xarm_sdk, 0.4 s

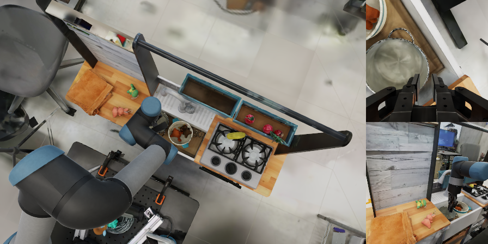R 594 65 139, -17 11 -98, -83 52 21, 18. Camera 532 -157 1312, 13 7 -99, 47 -88 0
arm.set_servo_cartesian([593.6, 65.1, 139.2, 168.1, -0.1, -122.3])
arm.set_gripper_position(178)

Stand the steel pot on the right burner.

arm.set_servo_cartesian([583.2, 72.6, 88.5, 167.9, -0.3, -122.2])
arm.set_gripper_position(177)
